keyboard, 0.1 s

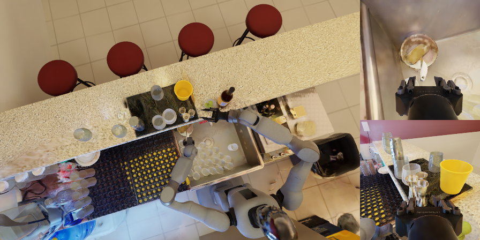R 139 1222 260, -85 50 20, 23 0 97, 45. L 73 1695 126, -1 93 37, 100 1 2, 51. Camera 1949, 0 98 18, 100 0 0

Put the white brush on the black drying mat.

R> a3 f2 x1 L> f6 w2 x1
